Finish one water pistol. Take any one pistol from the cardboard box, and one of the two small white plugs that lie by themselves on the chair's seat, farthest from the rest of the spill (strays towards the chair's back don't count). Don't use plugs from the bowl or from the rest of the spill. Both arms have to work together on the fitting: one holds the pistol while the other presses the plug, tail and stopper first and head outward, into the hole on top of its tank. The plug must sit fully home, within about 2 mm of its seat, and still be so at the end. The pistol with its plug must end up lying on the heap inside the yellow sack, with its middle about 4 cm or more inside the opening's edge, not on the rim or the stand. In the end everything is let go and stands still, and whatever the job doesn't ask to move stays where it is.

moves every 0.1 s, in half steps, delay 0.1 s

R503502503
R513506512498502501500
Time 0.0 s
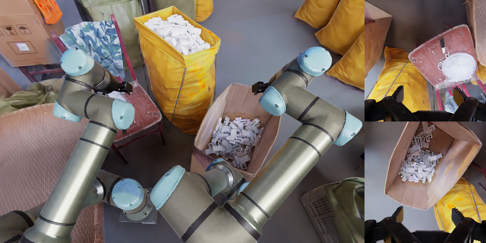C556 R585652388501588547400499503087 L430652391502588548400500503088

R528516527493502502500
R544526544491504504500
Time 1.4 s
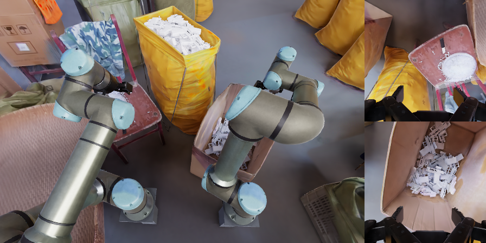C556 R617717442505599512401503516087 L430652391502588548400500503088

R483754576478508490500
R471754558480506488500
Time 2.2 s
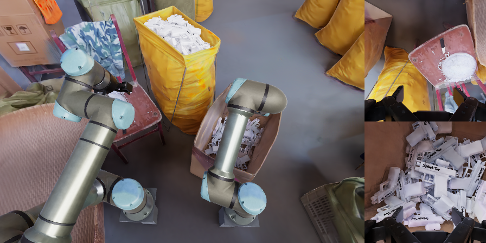C556 R605802455520597489405522520087 L430652391502588548400500503088

R466628474492502492500
R475594478494500492500
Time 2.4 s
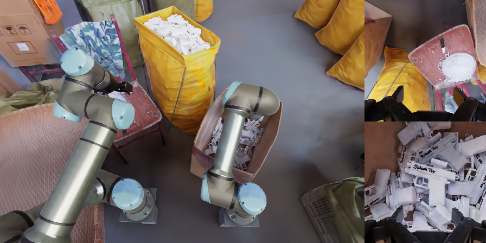C556 R601815453523596486405525520087 L430652391502588548400500503088

R483558487
R493526494
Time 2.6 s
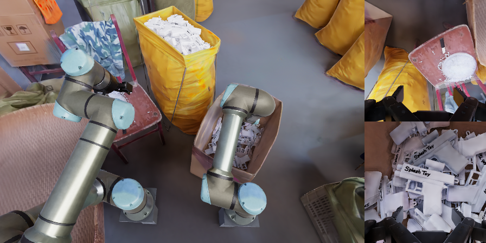C556 R599823451525596484406528520087 L430652391502588548400500503088

R498506499
hold
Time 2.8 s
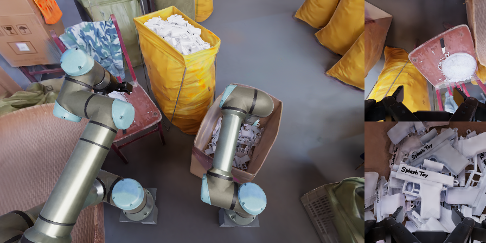C556 R599825450525595484406528520087 L430652391502588548400500503088

hold
hold
R500510500498502501476
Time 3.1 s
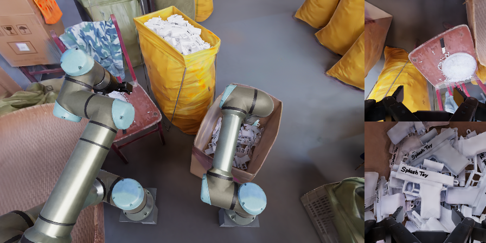C556 R599825450525595484406528520087 L430652391502588548400500503088

R499520498497502503476
R499528498495502503477
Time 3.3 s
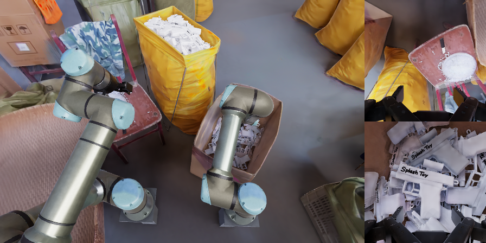C556 R599826451525595483406528520079 L430652391502588548400500503088

R499528496495502503492
R499526498
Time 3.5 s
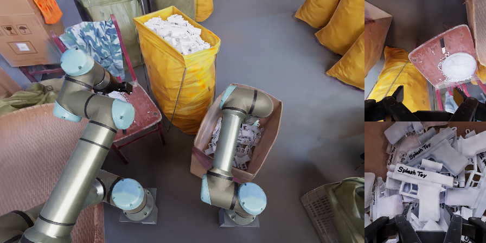C556 R598828450524595482406527520063 L430652391502588548400500503088

R499526498495502503500
R501526496
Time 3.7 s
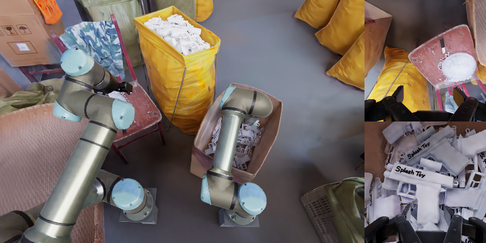C556 R598830450523595481406527520064 L430652391502588548400500503088

R505524495
R504520493
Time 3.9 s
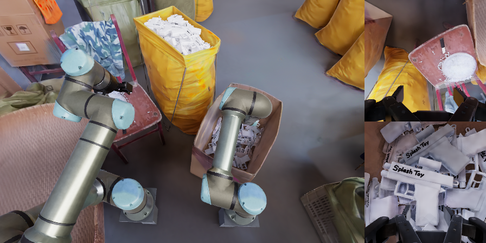C556 R598832450523595479406527520064 L430652391502588548400500503088

R505518497
R502514499
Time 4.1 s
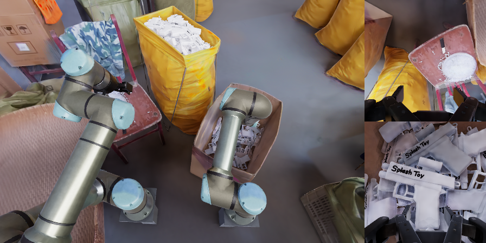C556 R599834449523595479406527520064 L430652391502588548400500503088

R502512499
R502506499500500500460
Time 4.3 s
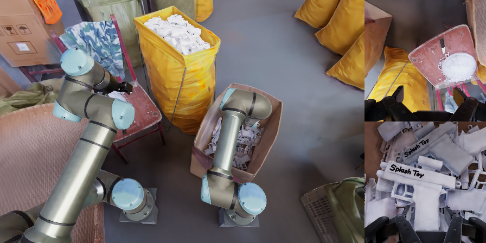C556 R599835449523595479406527520064 L430652391502588548400500503088

R502504499500500500460
R502500501500500500460
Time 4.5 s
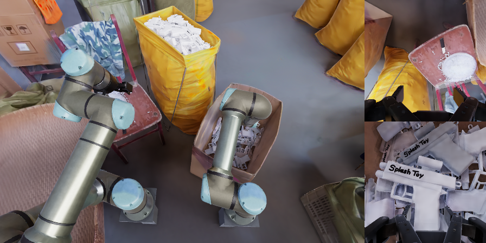C556 R599836449522595479406527520056 L430652391502588548400500503088

R501500498500500500460
R501500498500500500460
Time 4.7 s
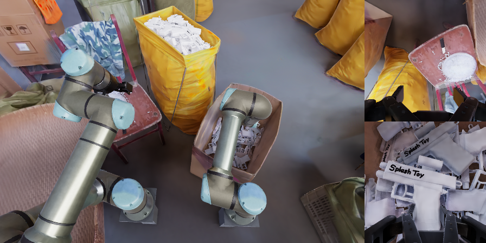C556 R599836449523595479406527520047 L430652391502588548400500503088

R501500498500500500460
R501500502500500500460
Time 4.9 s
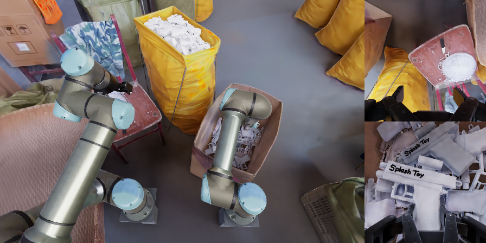C556 R599836449522595479406527520047 L430652391502588548400500503088

hold
hold
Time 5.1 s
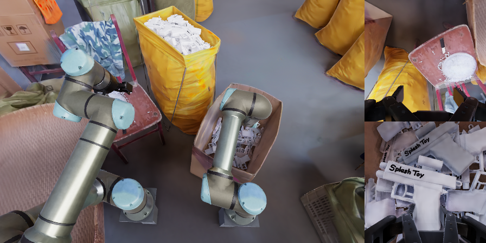C556 R599836449522595479406527520047 L430652391502588548400500503088

hold
hold
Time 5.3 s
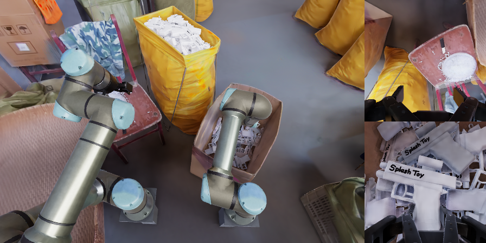C556 R599836449522595479406527520047 L430652391502588548400500503088

R499494498
R497488495
R495476495
R495466496
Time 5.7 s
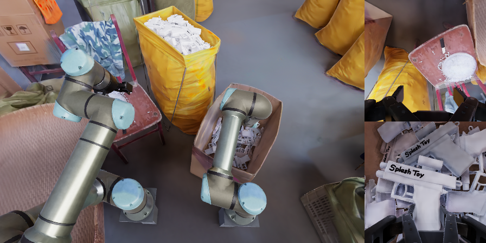C556 R599835448522595479406527520047 L430652391502588548400500503088

R496474499
R494474498
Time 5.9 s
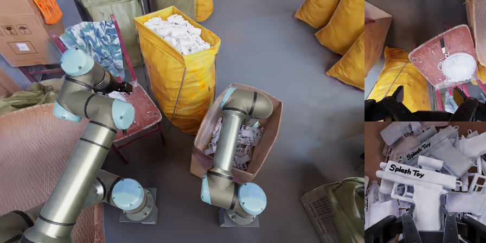C556 R599832447522595479406527520047 L430652391502588548400500503088

R494474498
R494474498
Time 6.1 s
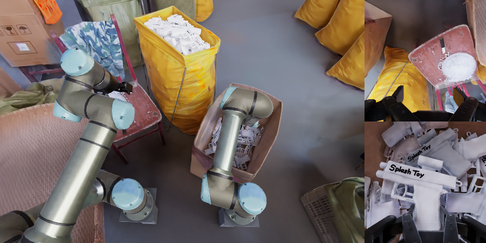C556 R598831447522595479406527520047 L430652391502588548400500503088

R494474500
R494470500
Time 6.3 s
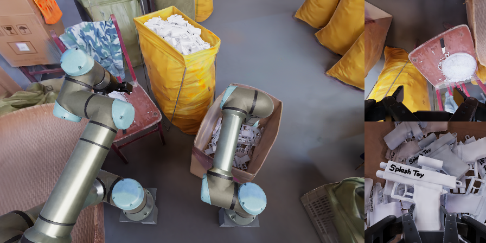C556 R598829447522595479406527520047 L430652391502588548400500503088

R494472498
R494472498
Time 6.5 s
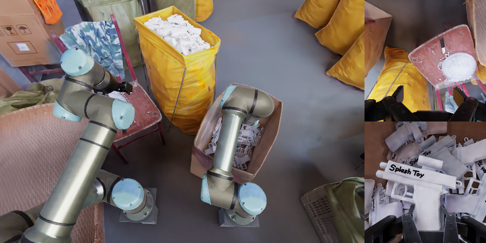C556 R597827446522595479406527520047 L430652391502588548400500503088

R492472498
R494474500
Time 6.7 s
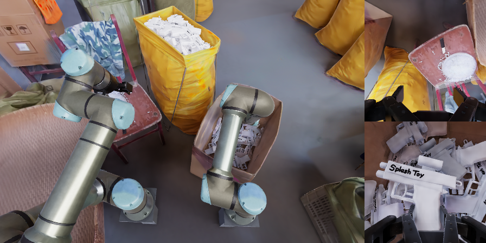C556 R597825446522595479406527520047 L430652391502588548400500503088

R498486501
R499494504
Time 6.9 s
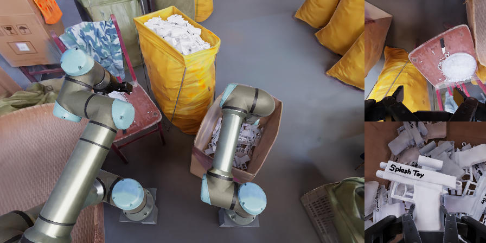C556 R597823445522595479406527520047 L430652391502588548400500503088

R499494504
R499494504
R499496504
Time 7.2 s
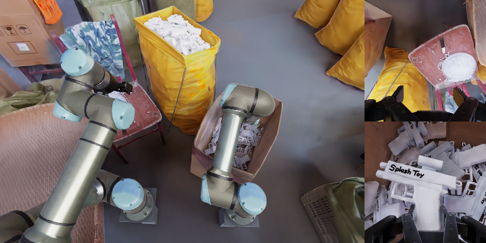C556 R597823445522595479406527520047 L430652391502588548400500503088

hold
hold
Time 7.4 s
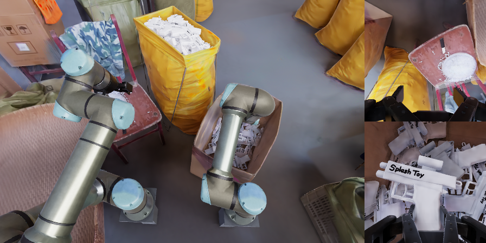C556 R596822446522595479406527520047 L430652391502588548400500503088

hold
R499494502500502500490
R501482504502506501490
R499464510504514501490
R500442515506522502490
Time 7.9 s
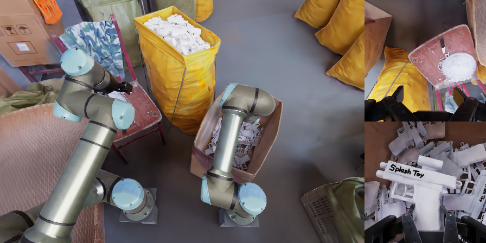C556 R596820446522595479406526523047 L430652391502588548400500503088

R499422516505530504490
R500400521507536504490
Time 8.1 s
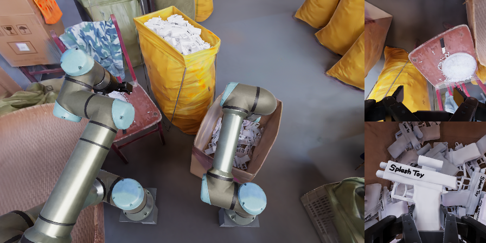C556 R596815448520596479408525530047 L430652391502588548400500503088

R496384520509542505490
R495366517509548505490
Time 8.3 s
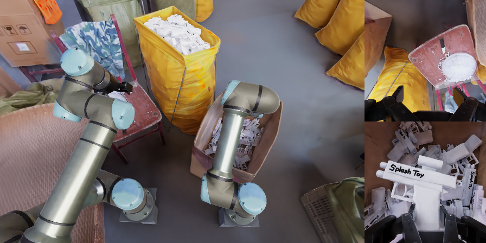C556 R596806449516597479412523541047 L430652391502588548400500503088

R492352512509552507490
R490338506508556508490
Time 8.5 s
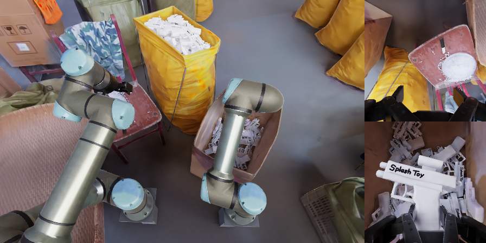C556 R595794451511597480419521554047 L430652391502588548400500503088

R486326498508562508490
R481316486506566508490
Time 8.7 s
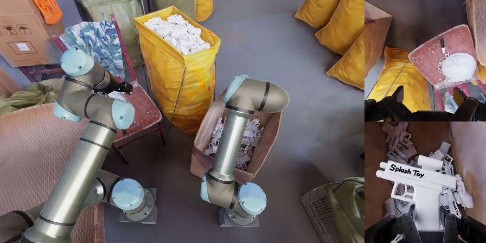C556 R594779451505598481429517568047 L430652391502588548400500503088

R474310476502568507490
R469306464502568509490
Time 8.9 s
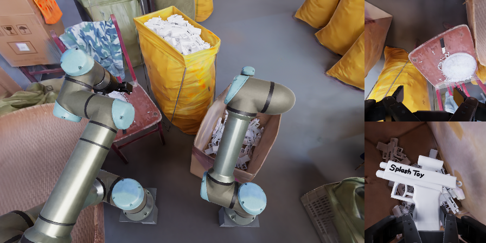C556 R592762450499598482444514582047 L430652391502588548400500503088

R463304454499570510490
R460302443499572510490
